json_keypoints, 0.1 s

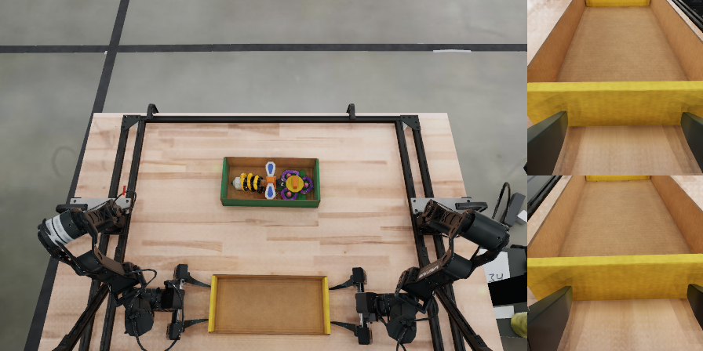R -228 -171 24, 1 92 -39, 100 -2 -1, 80. L -221 179 24, -2 -92 -40, -100 2 0, 79. Camera -301 6 1047, 41 1 -91, 0 -100 -1
{"right": {"points": [-228.9, -280.9, 71.4, -277.3, -169.9, 24.3, -177.8, -171.4, 23.7]}, "left": {"points": [-219.2, 289.0, 72.4, -270.7, 180.1, 24.2, -171.7, 178.4, 23.9]}}

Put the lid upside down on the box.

{"right": {"points": [-228.6, -273.2, 71.0, -277.1, -162.0, 24.0, -176.7, -163.8, 23.4]}, "left": {"points": [-219.1, 282.2, 71.8, -271.5, 173.5, 23.4, -171.1, 171.5, 23.3]}}
